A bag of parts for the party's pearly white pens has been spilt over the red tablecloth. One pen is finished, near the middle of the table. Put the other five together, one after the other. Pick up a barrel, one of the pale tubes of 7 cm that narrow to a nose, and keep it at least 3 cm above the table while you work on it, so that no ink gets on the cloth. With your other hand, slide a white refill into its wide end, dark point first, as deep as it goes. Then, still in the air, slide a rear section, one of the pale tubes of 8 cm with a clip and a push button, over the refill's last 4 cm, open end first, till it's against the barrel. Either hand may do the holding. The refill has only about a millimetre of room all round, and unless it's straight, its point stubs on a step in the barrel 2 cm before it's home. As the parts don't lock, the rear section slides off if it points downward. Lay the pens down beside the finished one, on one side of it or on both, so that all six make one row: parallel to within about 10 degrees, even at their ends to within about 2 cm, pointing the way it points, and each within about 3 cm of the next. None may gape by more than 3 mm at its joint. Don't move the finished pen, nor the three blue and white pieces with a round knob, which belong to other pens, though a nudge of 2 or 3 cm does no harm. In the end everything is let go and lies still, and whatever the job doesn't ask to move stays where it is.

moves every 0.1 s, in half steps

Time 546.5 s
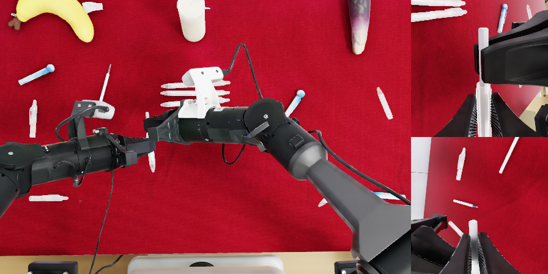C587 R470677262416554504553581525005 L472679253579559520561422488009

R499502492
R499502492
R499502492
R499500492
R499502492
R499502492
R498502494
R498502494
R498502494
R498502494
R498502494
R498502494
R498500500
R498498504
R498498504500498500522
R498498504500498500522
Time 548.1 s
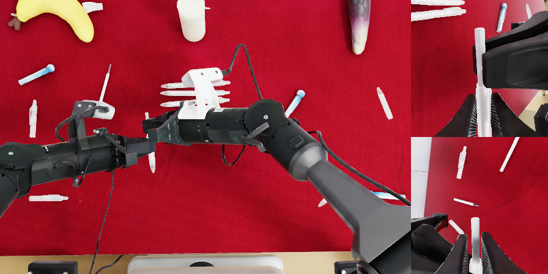C587 R469676261416554503553581526017 L472678253579559519561422487009

R498498506500500500516
R503498516
R504500522502506500500
R504498522502506500500
R504498522502506500500
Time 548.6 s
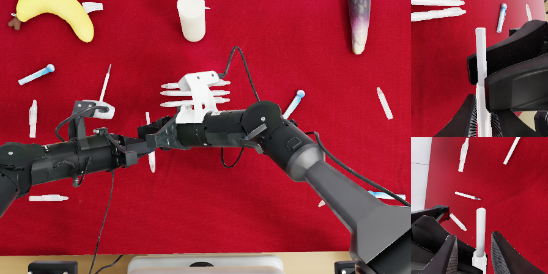C587 R469677259416554501552581527026 L472678253579558519561422487009

R523486518
R541472515
R557476509500502494500
R564482497499496490500
R575504486498490478500 L504500480498502504491
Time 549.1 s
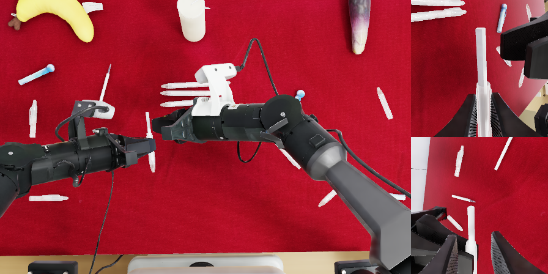C587 R477673262417556503555579527026 L472678253579559520561422488009

R584518481497486468500 L507500462495504508491
R568520483496488472500 L507498458495504508491
R567522485498488472500 L507502436497508512491
R567522487498488472500 L505504418497508516491
R563518489500488474500 L505506416497508518491
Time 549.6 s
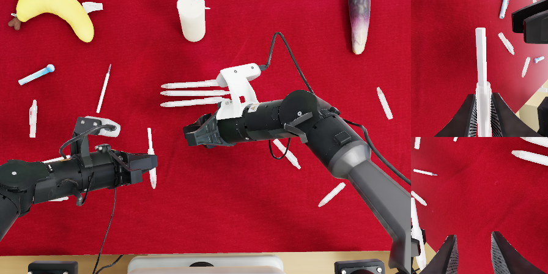C587 R490678259429570495566569530026 L473678246576563518565425488009

R571522490502486470500 L499508416498508520491
R577524490505484466500 L495508417500508520491
R563518493504488472500 L493508435501506516491
R565520493504488472500 L491508457501506514491
R571524494507486468500 L490504477501504514491
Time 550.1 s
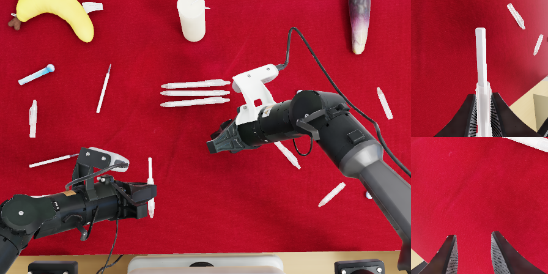C587 R504684257448585490576552539026 L473678232569571515572433486009

R559518495506488474500 L491504485501504510491
R565524493506486472500 L493502489502504506491
R573530490507484468500 L496502494
R561526489506488474500 L498500494
R567530487508486471500 L498500494
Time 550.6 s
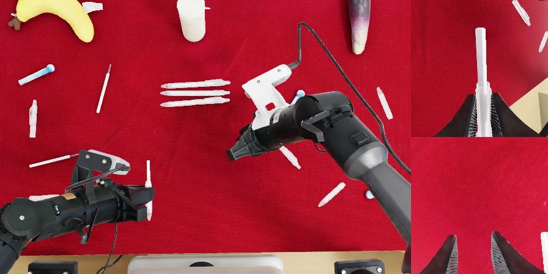C587 R515689256465593489580536549026 L472678231567573515574434486009

R573534488509484469500 L498500494
R559528493508488475500 L498502494
R561532493510486473500 L498502496
R559534495512486475500 L500502496
R552530496512488477500
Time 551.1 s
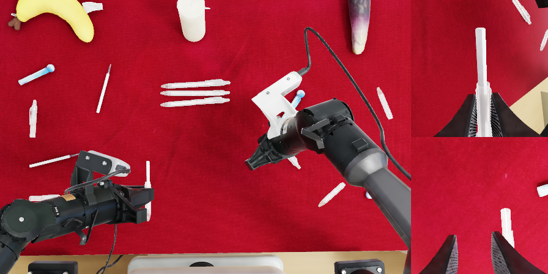C587 R529696254485598491579517558026 L472678231567573515574435484009

R544530498514486479500
R534528497511488483500
R528526496511490485500
R522522498509492487500
R518520497509492491500
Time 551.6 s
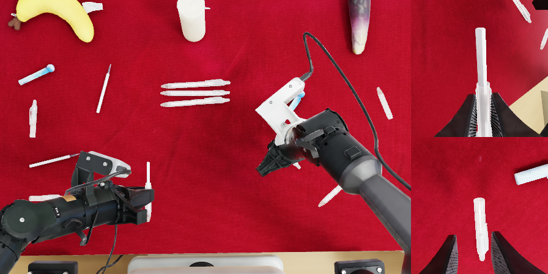C587 R535700254497600496576505565026 L472678231567573514574435484009

R512520499507494493500
R508522497504496494500
R506522496
R504524496502498496500
R504520496
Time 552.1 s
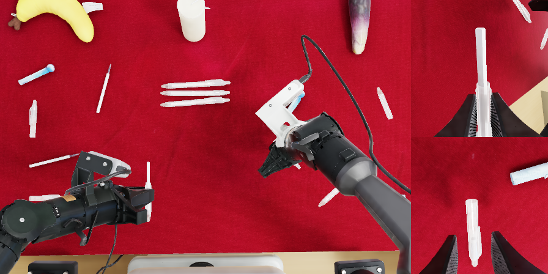C587 R537703254500600499575501566026 L472678231567573515574435484009

R502514496
R502510496
R502508496
R500506494
R502506494
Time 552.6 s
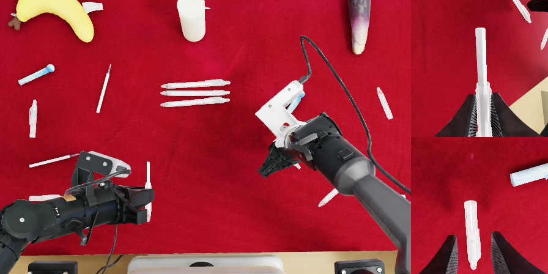C587 R537705254501600499575500567026 L472678231567573515575435484009

R500506496
hold
hold
hold
hold
R500512498
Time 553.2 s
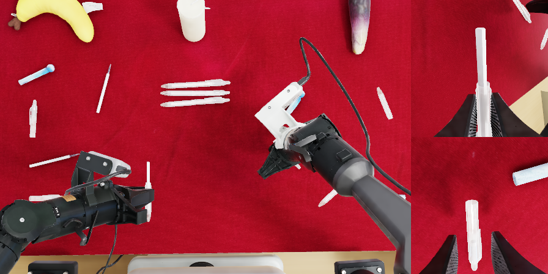C587 R537705253501600499574500567026 L472678231567573515575435484009

R500524498
R498532498
R498536498
R498532500
R500528500
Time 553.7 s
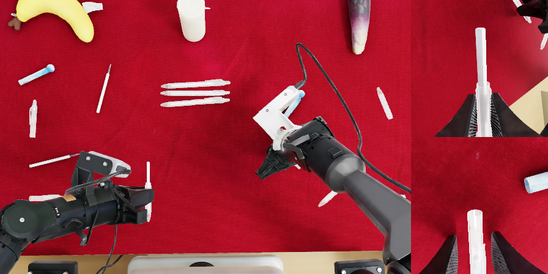C587 R537712253501600499574500567026 L472678231567573515575435484009

R500518502
R500514502
R500506502
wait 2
R500502500
R500500500
hold
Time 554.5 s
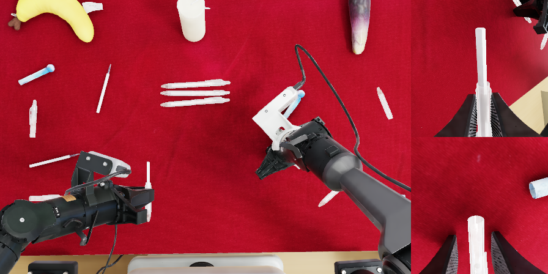C587 R537713253501600499574500567026 L472678231567573515575435484009

R500500500500498500474
R500500502500498500474
R500500500500498500488
R500500498498500500491
R500500498498500500491
R500500500498500500491
R497482510504496500491
R496466524508492501491
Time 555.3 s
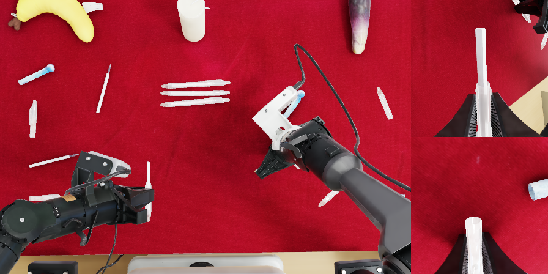C587 R537713253501600500574499567010 L472678231567573515575435484009

R491462533512488501491
R489462541516488501491
R491468539516488501491
R491472533514490501491
R491474531514490503491
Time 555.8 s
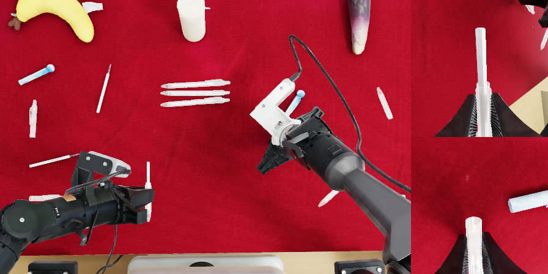C587 R536710258501600506569495572010 L472678231567573515575435484009

R490474529512492503491
R489474531512492503491
R489474533514492503491
R490476529512494503491
R490478523512496503491
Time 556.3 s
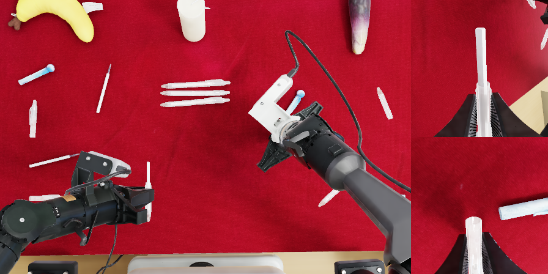C587 R536708260501600509566493575010 L472678231567573515575435484009

R490480519510498503491
R491480517508498505491
R493482515508500505491
R493482515508500505491
R493486513506502502491
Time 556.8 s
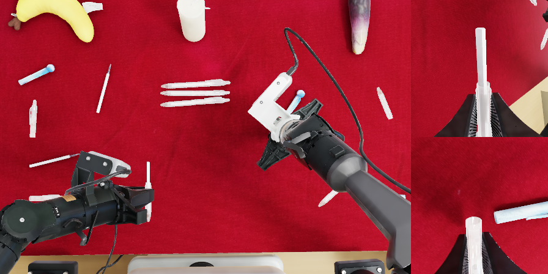C587 R535707261500599511565491576010 L472678231567573515575435484009

R497492510
R498496506
hold
hold
hold
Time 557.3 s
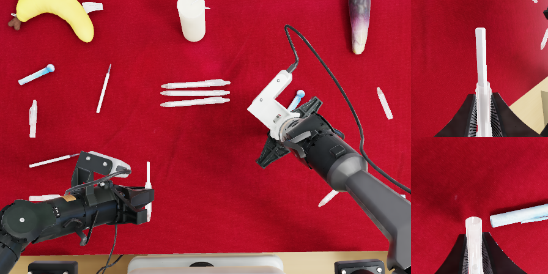C587 R535706263499599513565491575010 L472678231567573515575435484009

hold
R492490523510488501491
R484480551522478502491
R476472570532468503491
R470468578536464503491
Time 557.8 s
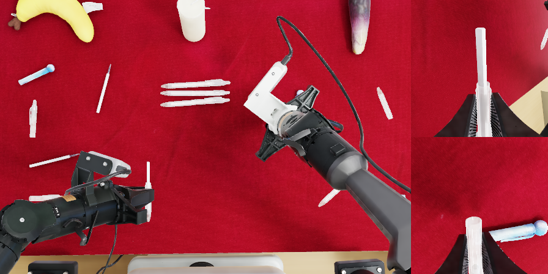C587 R532703270497597524557482580010 L472678231567573515575435484009

R464468573536462503491
R460468571536462503491
R457468565536462503491
R455468563534462503491
R451470556534460503491
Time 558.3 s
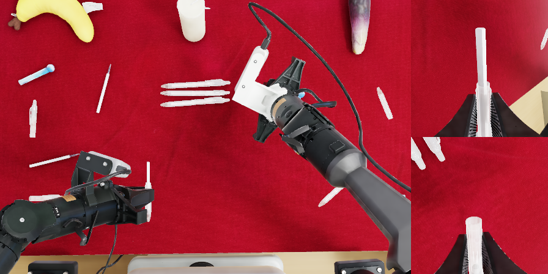C587 R525696284486588545537463585010 L472678231567573515575435484009

R448472552532460501491
R446474544530460500491
R443474539530458500491
R441474533530458502491
R439474529530458502491
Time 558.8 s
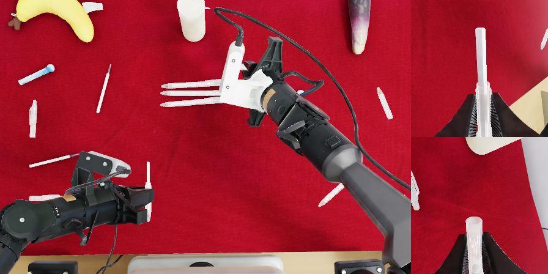C587 R515689293471577557515445582010 L472678231567573515575435484009

R436476521528458502491
R435476515528458502491
R433476509528456502491
R433476505528456502491
R432478496526456502491
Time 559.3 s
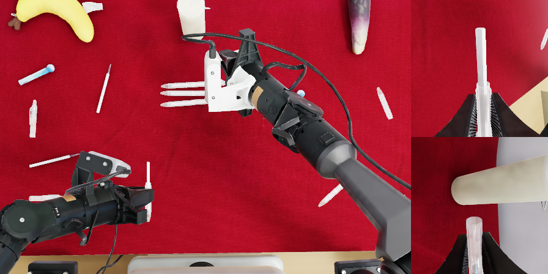C587 R502683296453565560494430571010 L472678231567573515575435484009

R432478492526456504491
R433482485524454504491
R434482479524454504491
R436484471522454504491
R436486467522454504491
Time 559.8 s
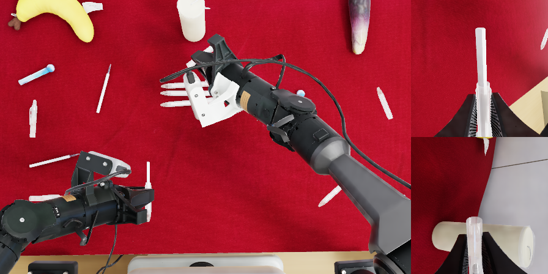C587 R490678292435554553476419553010 L472678231567573515575435484009

R439488459520454504491
R441490455520452504491
R444494447520452506491
R446496443520452506491
R451498438518452505491
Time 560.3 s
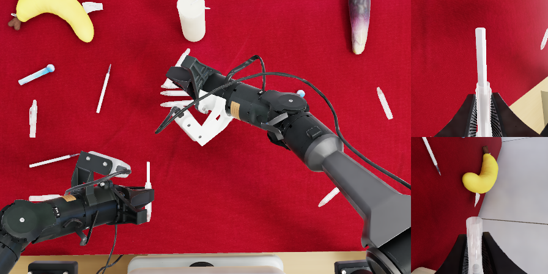C587 R479676283419546536464412531010 L472678231567573515575435484009

R453498432516452505491
R458500426513452507491
R462500421513452507491
R469504415511452507491
R475506418509456507491
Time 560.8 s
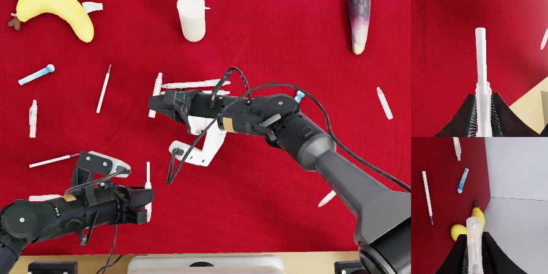C587 R471674269409540513461408509010 L472678231567573515575435484009

R483508434505466506491
R489510443504474504491
R494514449502478504491
R496516450500480502491
R500516454498482502491
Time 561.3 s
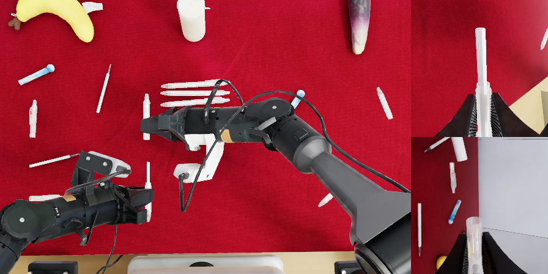C587 R469673260407536499464407497010 L472678231567573515575435484009

R499516460498486502491
R500516472496490502491
R502516474496494500491
R502516474496494500491
R502516472496494500491
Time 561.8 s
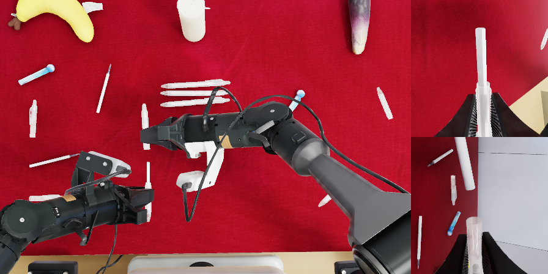C587 R469674256407536495464407495010 L472678231567573515575435484009

R502514472496494500491
R502512474496496502491
R504508480
R503506486
R501502492
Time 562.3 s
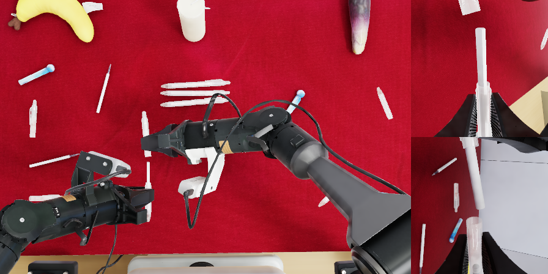C587 R469675253407536492464407493010 L472678231567573515575435484009

R500502494
R500502494
R500502494
R500502496
hold
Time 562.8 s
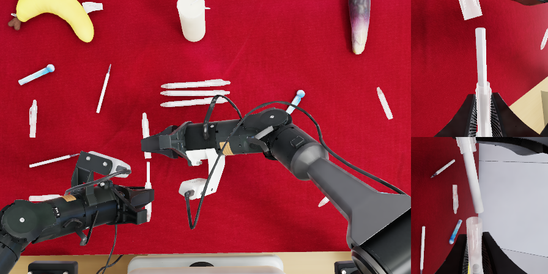C587 R469675252407535492465406495010 L472678231567573515575435484009

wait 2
R502498500
R502496498500502500491
R502496498
R500496498
R500494500
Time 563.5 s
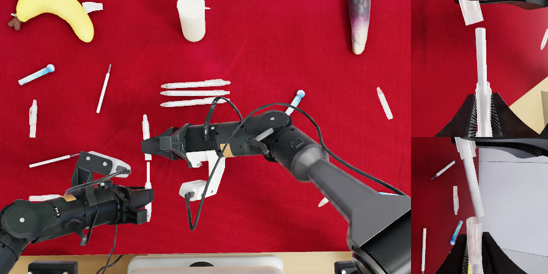C587 R469676251407535492465406496010 L472678231567573515575435484009

R500496502
R502496502
R502496502
R500498502
R500498502
